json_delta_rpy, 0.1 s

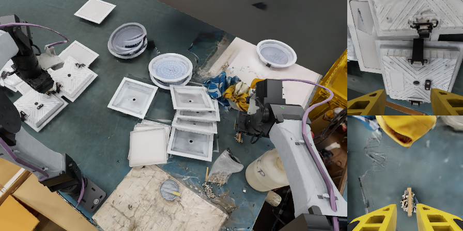R 455 -35 63, 26 18 -95, 41 -91 -6, 19. L 171 617 114, -9 34 -94, 0 -94 -34, 44. Camera 95 1 689, 37 26 -89, 57 -82 0

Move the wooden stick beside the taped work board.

{"right": {"position": {"x": 0.1, "y": -0.1, "z": -0.8}, "rotation": {"roll": -0.1, "pitch": 0.1, "yaw": 0.0}}}
